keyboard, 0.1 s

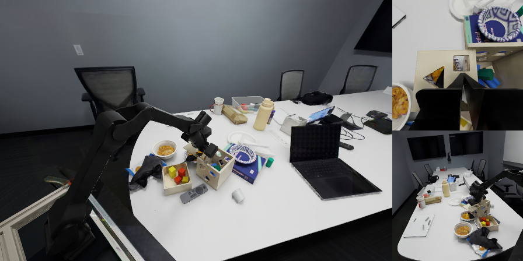R 55 498 524, 36 86 37, 72 0 -70, 0. Camera 643, 2 59 81, 100 -3 0

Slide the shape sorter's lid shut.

> d7 r1 s6 e1
